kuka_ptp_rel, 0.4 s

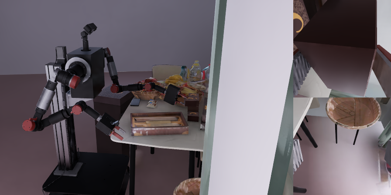R joints 67 -69 -71 -136 26 64 1, 315 -402 125, 79 0 -62, 2 -100 3, 70. L joints -109 -111 103 -78 6 28 -81, 698 154 147, 90 -34 -28, 26 -9 96, 53. Camera 607 -1776 870, -10 93 -34, 99 11 0

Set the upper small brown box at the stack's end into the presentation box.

L: PTP_REL {A1 -2.64, A2 1.22, A3 8.32, A4 -1.09, A5 -0.24, A6 11.35, A7 -11.19}
L: GRIP(48.7)
